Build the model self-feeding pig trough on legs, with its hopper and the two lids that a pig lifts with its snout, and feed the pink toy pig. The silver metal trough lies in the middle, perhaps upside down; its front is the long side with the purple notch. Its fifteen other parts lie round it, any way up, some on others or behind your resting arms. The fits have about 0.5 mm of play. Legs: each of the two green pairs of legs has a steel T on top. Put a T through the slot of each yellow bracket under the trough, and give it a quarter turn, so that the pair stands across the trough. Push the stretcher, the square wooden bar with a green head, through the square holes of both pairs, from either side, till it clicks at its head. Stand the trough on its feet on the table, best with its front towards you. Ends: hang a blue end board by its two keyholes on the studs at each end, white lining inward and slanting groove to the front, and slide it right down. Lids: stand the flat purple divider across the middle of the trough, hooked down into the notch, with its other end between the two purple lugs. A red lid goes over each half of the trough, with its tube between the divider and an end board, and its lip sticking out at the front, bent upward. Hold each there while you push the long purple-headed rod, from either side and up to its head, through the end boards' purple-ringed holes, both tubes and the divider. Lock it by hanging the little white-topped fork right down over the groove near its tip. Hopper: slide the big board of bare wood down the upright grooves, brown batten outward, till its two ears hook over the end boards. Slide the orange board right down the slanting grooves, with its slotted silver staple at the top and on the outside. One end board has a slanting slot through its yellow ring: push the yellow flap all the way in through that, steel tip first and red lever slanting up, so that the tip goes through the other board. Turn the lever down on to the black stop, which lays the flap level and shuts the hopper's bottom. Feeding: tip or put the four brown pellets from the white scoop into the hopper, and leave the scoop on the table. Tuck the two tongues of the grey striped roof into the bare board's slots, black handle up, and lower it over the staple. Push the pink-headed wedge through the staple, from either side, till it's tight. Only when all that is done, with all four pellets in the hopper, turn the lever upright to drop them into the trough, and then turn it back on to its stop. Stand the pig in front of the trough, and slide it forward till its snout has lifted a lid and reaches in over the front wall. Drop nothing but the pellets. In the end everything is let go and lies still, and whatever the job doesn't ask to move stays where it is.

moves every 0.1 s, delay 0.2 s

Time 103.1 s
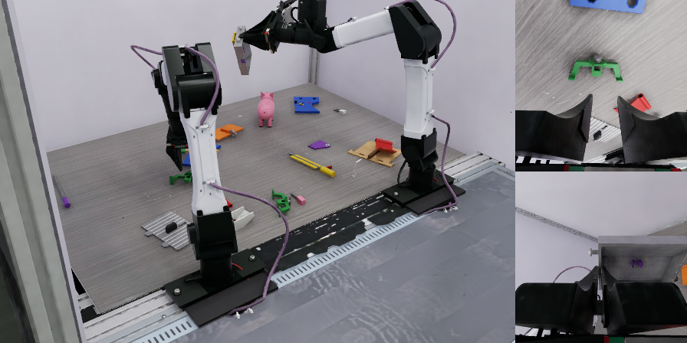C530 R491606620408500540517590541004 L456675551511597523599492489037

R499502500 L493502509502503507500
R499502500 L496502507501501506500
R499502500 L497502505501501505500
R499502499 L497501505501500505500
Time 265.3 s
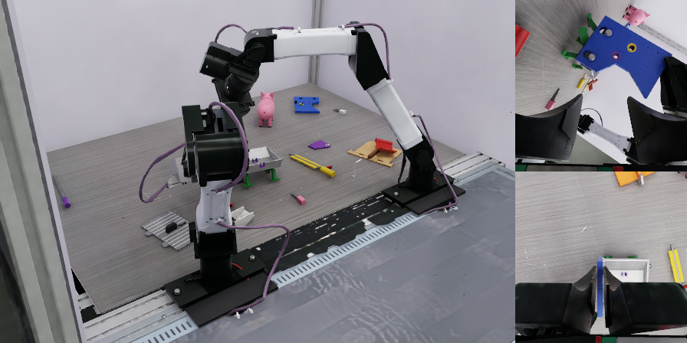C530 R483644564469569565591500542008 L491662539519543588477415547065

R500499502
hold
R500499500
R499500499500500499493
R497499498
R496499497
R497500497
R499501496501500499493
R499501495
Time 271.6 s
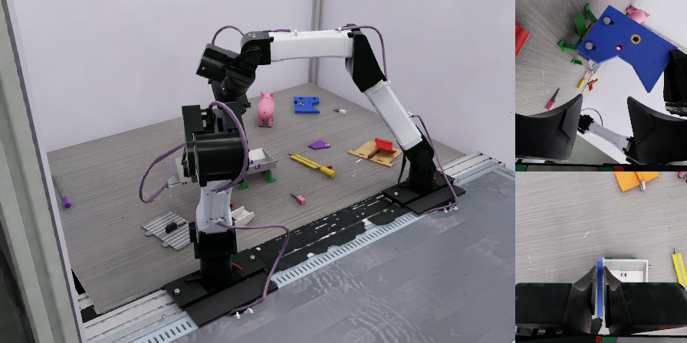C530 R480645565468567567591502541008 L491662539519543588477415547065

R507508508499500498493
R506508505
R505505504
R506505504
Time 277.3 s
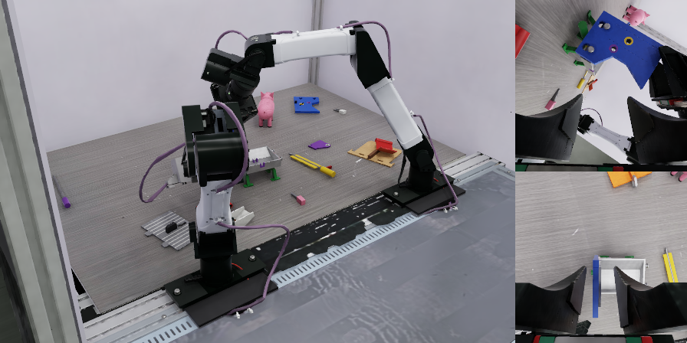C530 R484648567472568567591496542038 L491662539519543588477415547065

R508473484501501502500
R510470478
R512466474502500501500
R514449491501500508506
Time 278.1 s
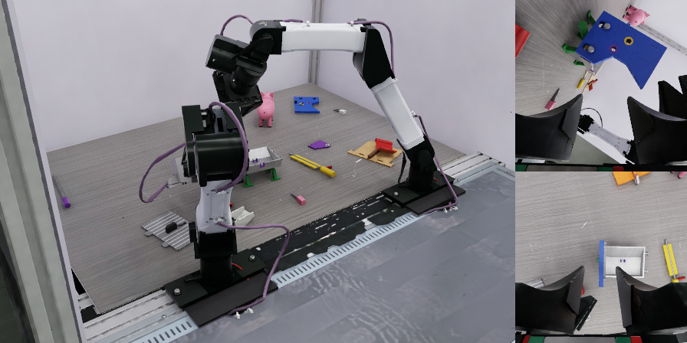C530 R488634562467567566591504542045 L491662539519543588477415547065

R514443581506507522506
R510468583508507516510
R506484583509506512506
R509493583510506510510
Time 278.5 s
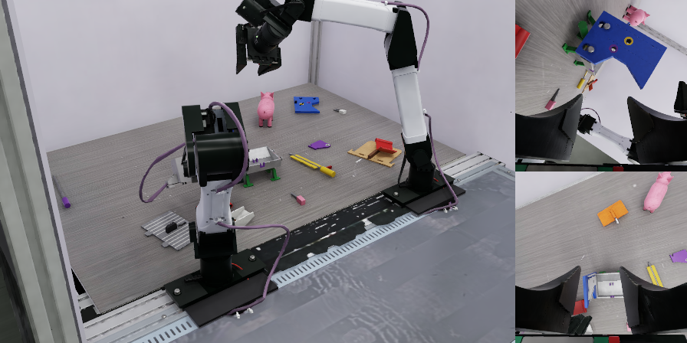C530 R497617589464556574593521529056 L491662539519543588477415547065

R512491583511506510506
R516495583512505509510
R517499582512505508506
R521505579512505506510
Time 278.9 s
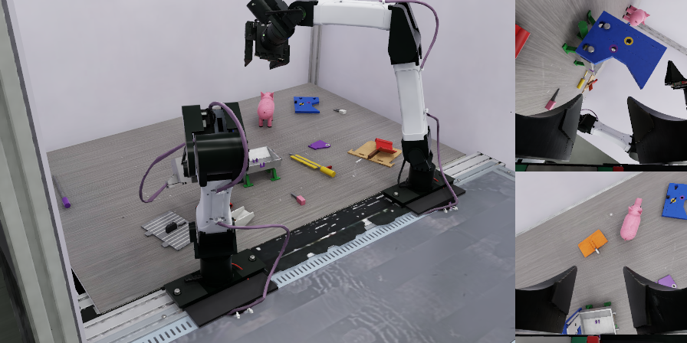C530 R505624617474552581596519519067 L491662539519543588477415547065

R524507576513505504506
R526516572512505502510
R529526570511504499506
R531537565508504497507
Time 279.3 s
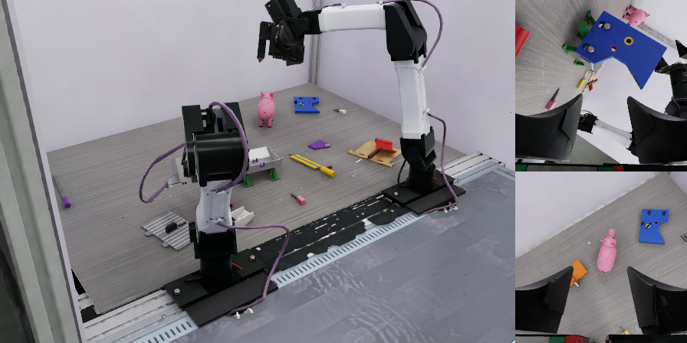C530 R518631642484545588598518509078 L491662539519543588477415547065

R533541561507504497500
R531546552505503496500
R528550544503502495500
R521552532501501495500
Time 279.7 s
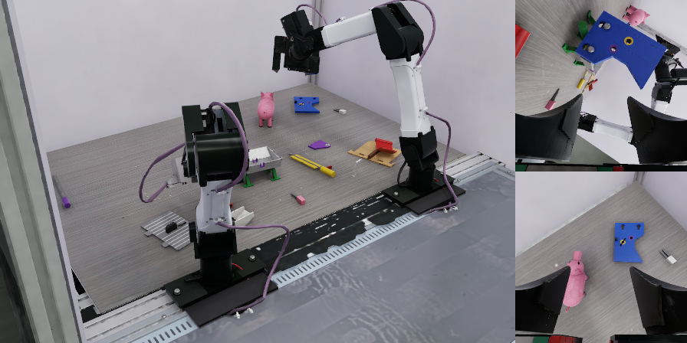C530 R533649660496544589600509500085 L491662539519543588477415547065

R515552524499500495500
R506547515498499496500
R500541510498498498500
R496523515
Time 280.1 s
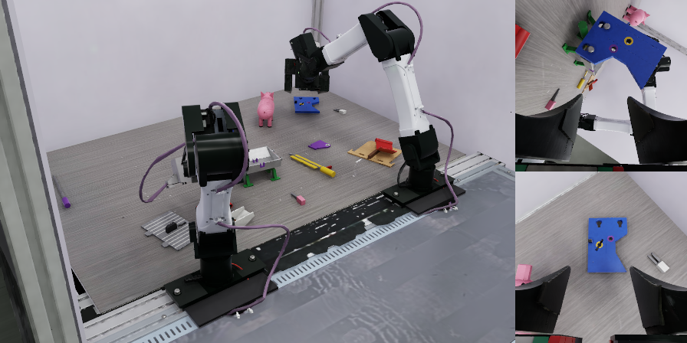C530 R542669668505550587600500495085 L491662539519543588477415547065

R494509521502498502500
R493496521504498503500
R491486519506498504500
R488481514506497505500
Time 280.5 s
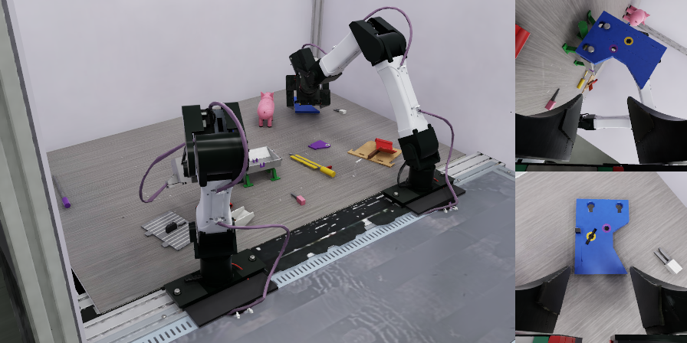C530 R544680670507554584600495495085 L491662539519543588477415547065

R487481512506497505500
R487482511506497505500
R488482511506498505500
R489483510505498504500
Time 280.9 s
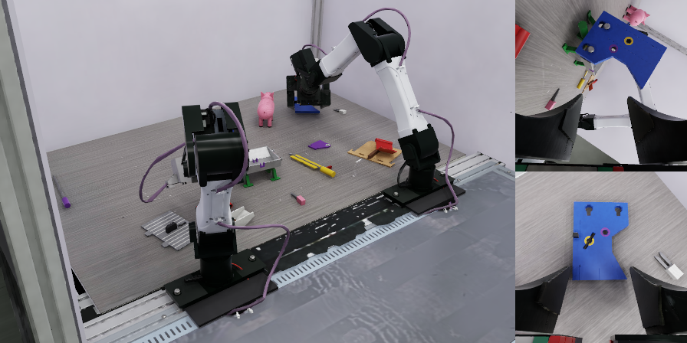C530 R544680671506553585600496495085 L491662539519543588477415547065

R492487507504499503500
R496493503
R499498500
hold
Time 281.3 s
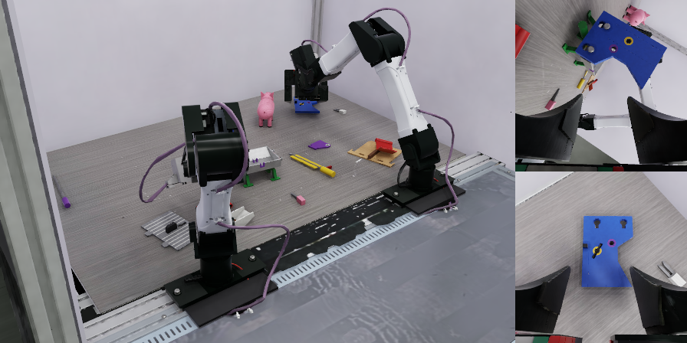C530 R542675674503549587600500496085 L491662539519543588477415547065

R500501498
R500501498
R500501498
R501501498
R501501499
R502501499
R501501499
R501501499
R501501498
R501501499
R502501499
R502501499
R501501499
R501501498
R501506505500499500500
R501510510500498501500
R500510510
R500512514
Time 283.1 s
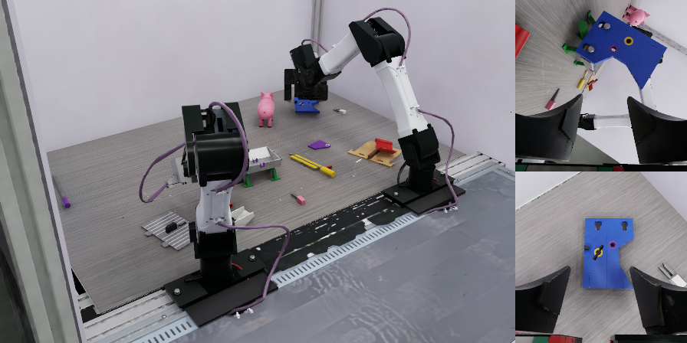C530 R541675674503549587600500497085 L491662539519543588477415547065

R500512516
R498509518501499501500
R497505516
R496504515
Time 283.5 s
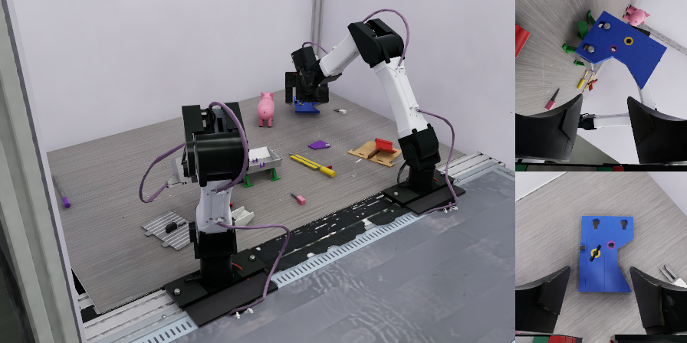C530 R543679676502550586600499497085 L491662539519543588477415547065

R497505514
R498507515502500501500
R499509515
R499507514
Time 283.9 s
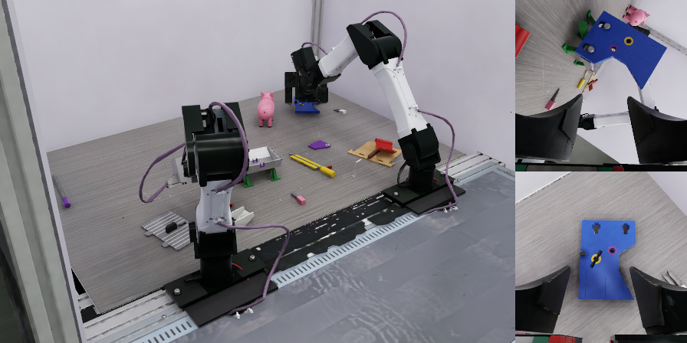C530 R542680678502550587600500498085 L491662539519543588477415547065

R499503512
R498501510
R497499510
R497499510
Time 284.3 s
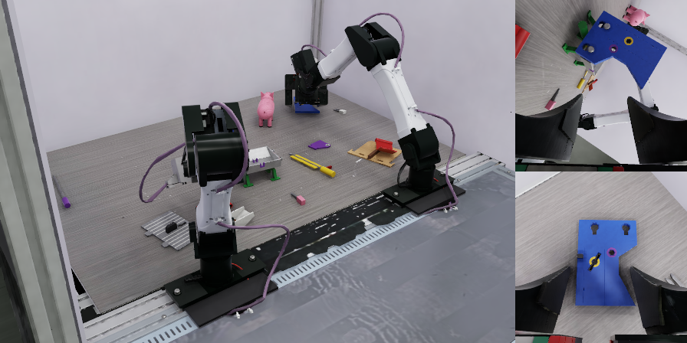C530 R543682679503551586600499497085 L491662539519543588477415547065

R497499510
R498500508
R499501504
R500501502
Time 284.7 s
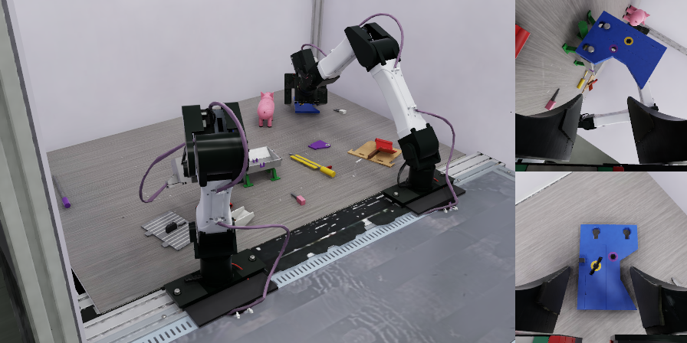C530 R542681681502549587600500497085 L491662539519543588477415547065

hold
hold
hold
hold
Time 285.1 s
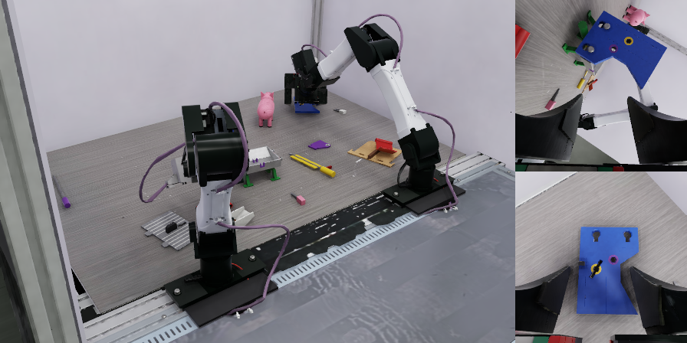C530 R542681681502548588600501497085 L491662539519543588477415547065

R500501499499500499460
R500501499499500499460
R500501499499500499460
R501502498499500499460
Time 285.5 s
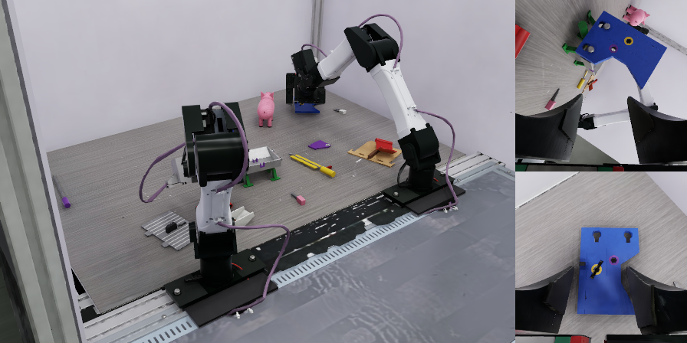C530 R542681682502548588600501498059 L491662539519543588477415547065

R501501498499500499460
R501501498499500499460
R501501498
R501501498
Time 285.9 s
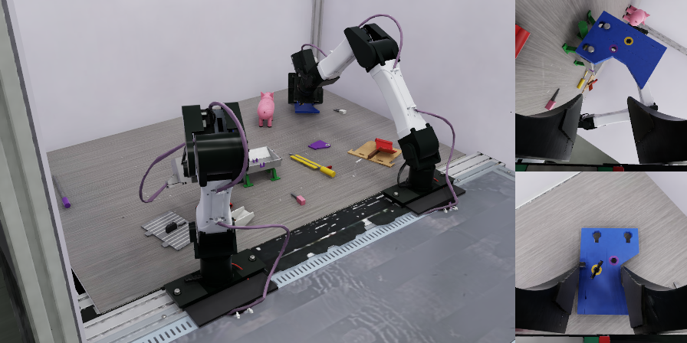C530 R542681682502548588600501498060 L491662539519543588477415547065

R501501498
R501501498
R501501498
R501501498
R501501498
R501501499
R501501499
R501501499
R501502499
R501501499
R501501499
hold
hold
hold
hold
hold
R501501499
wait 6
R501486498499501501490 L481496500496495507500
R501471496 L462492500493490515500
R502461495498502502490 L448477507495487524493
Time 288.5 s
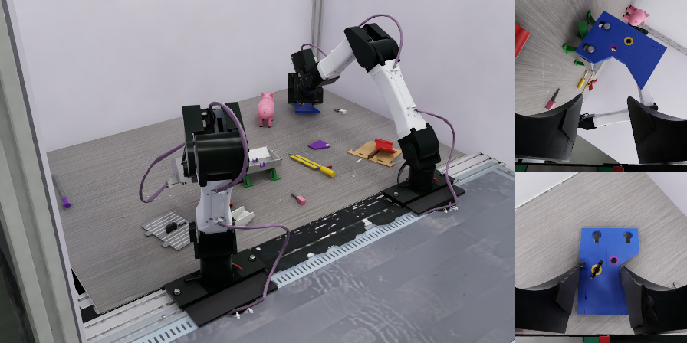C530 R542681682502549587600500498060 L490662538519544588477415547065

R500453497499502504490 L443464512498487530493
R476431489501501514490 L451458519498491535489
R452410481503500525490 L457454523497493539494
R440394471503501534490 L461443528498493543490
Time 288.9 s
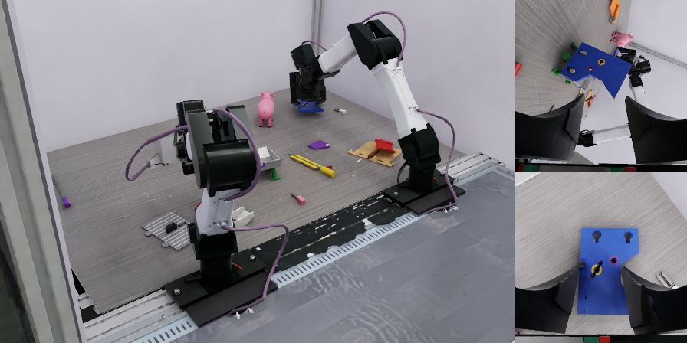C530 R545679677505558581600494497060 L475650543497543590492410543058

R432388462503501539490 L461435530499493545494
R436396451498503540490 L469430532500492546490
R445410443492505540490 L472427534500491546494
R453429433484507538490 L485428541500490544490
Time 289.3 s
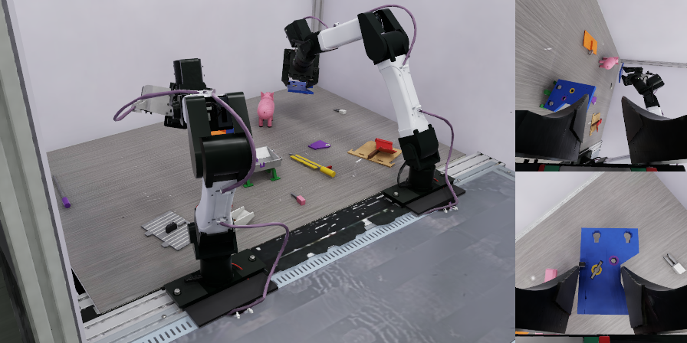C530 R530653666492559581598519497060 L465628554477533591525411539047

R457441424479509537490 L494429547500489542494
R460458415472512534490 L515454553497491534490
R462469409468514531490 L530478556495492528494
R467494409463518524490 L544511550492497519491
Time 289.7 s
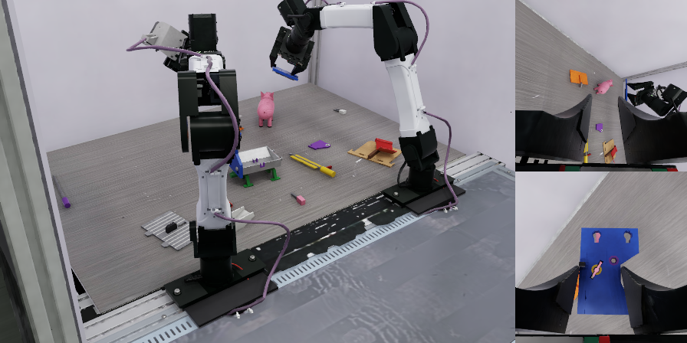C530 R520639645480569569589542484060 L465606570463518591556426537037

R472516410460522516490 L551531543490500513495
R478529421463523509490 L545537530491501507500
R482535431467523504490 L540531522494501502500
R484533453475520502490 L531531513495500501500
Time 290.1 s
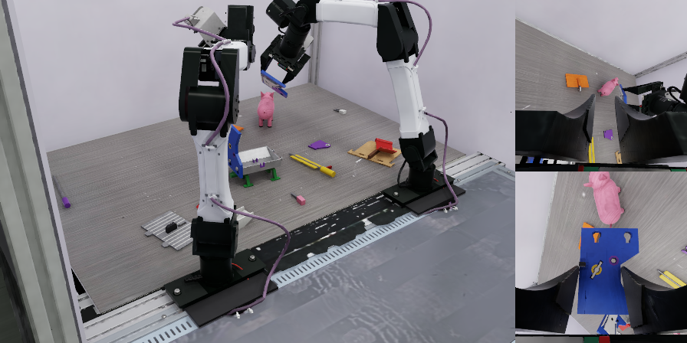C530 R513642618479587544580541456060 L483616585464524590568441543029

R486532469481517501490 L525533508495500500500
R488521485488513502490 L522530505496500499500
R489511493493509503490 L520527505496500499500
R489505496496506504490 L519525504497500498500
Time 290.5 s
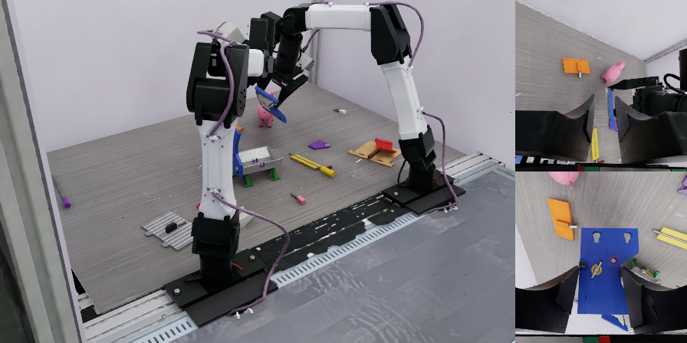C530 R511651606487595528573528437060 L493627588467530589571445545029

R488503497498504504490 L519525503497500498500
R487502498499503504490 L515523503497499498500
R487502498499502504490 L511522503497499499500
R487502499499501504490 L505516502
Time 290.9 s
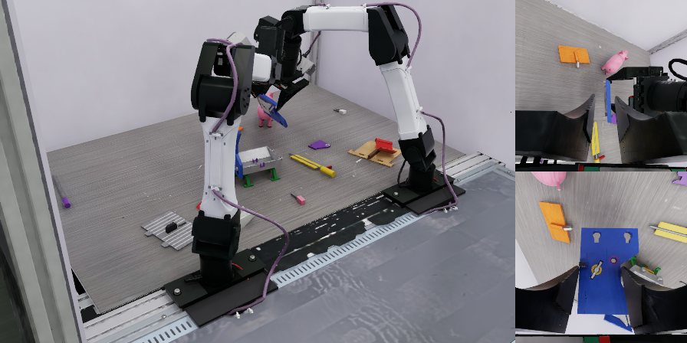C530 R512652606489596526570526434060 L499633589470535589571446545029

R489500500500501504490 L502510501
R491497503501500504490 L501504501
R494496503502500503490 L501503500
R496496503 L501503500
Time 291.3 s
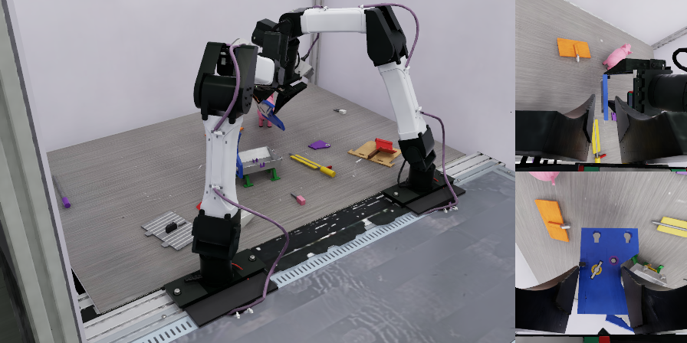C530 R510653605487596524569526432060 L500637589470536588571447546029

R498497502 L501503500
R499497501 L500503500
R500498501 L500503500
R500498501 L499502500
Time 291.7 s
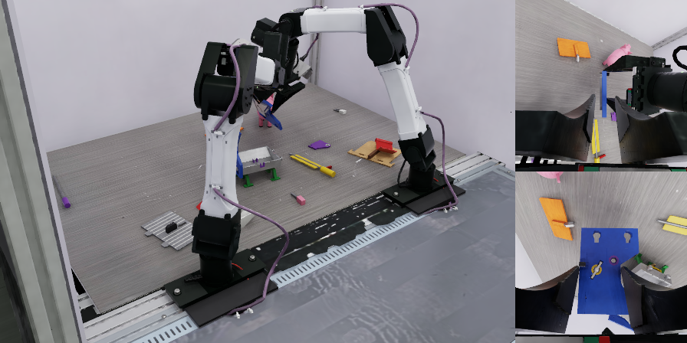C530 R509653605486596525568528433060 L500637589470536588571447546029

hold
hold
hold
hold
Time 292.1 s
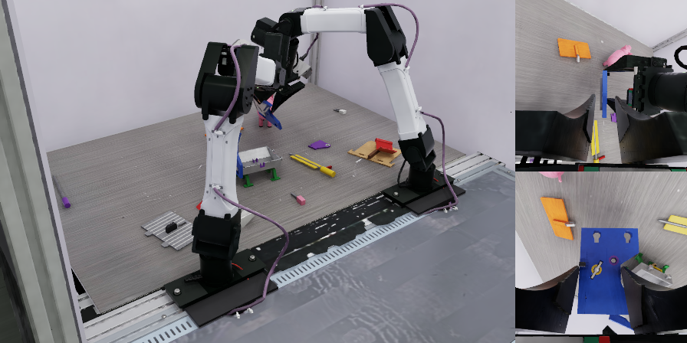C530 R508652605485596525568528433060 L500637590469536588570446547029

L500502500
L500502500
L500502500
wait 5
L495495511502500499500
L491490519503501499500
L490487522504501499500
L488485525504500499500
L488482525506500498500
L491482521505500499500
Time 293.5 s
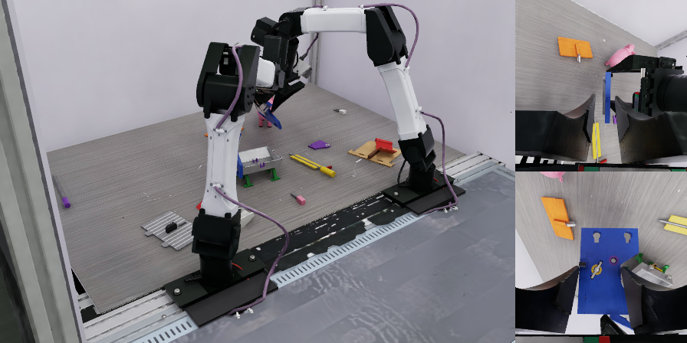C530 R508652605485596525569528433060 L498640593468537587570447548029

L494489516503501499500
L497492511
L498493509502501500500
L498493509
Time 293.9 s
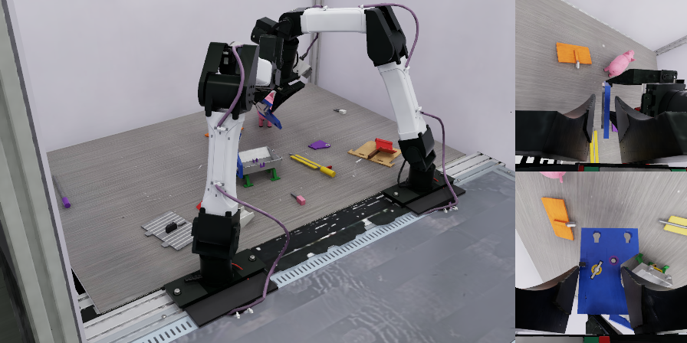C530 R508652605485596526569528433060 L497641597468537587569446548029

L497494509502501500500
L497495509501501500500
L497495508
L496492508
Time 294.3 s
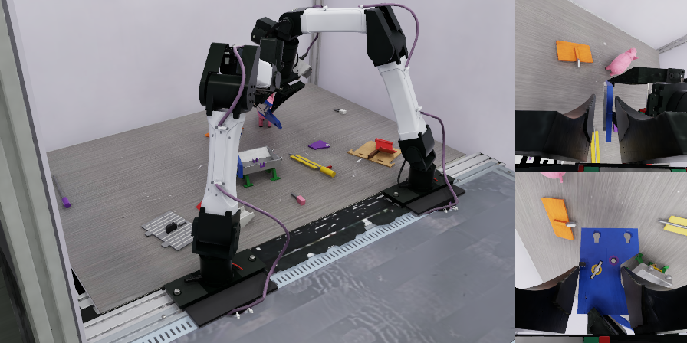C530 R508652605485596526569528433060 L497644597468538587570447549029

L496488508
L496487507
L496487507
L496487507
